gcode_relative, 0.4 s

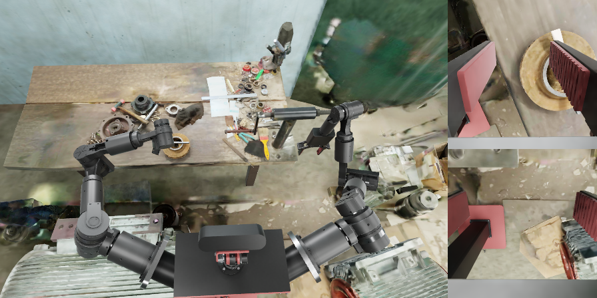R 450 -431 153, 3 1 -100, -2 -100 -1, 86. L 514 316 161, 24 23 -94, 92 -36 15, 49. Camera -136 30 1343, 47 -3 -88, -4 -100 1

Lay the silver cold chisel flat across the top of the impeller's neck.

T2 G91 G1 X-7.1 Y6.9 Z5.3 A0.4 B-0.4 C-1.5 S50.2
